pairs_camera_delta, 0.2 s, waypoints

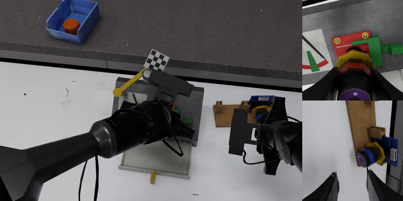R 256 72 741, 9 1 100, 13 -99 0, 31. L 20 39 749, 9 1 100, 92 38 -9, 34. Camera 758, 0 -58 -81

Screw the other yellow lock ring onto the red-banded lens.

R: position x=+0 y=+0 z=+0 grip=-1 | L: position x=+0 y=+2 z=+4 rotation rx=-0.3 ry=-0.4 rz=-0.2 grip=-34
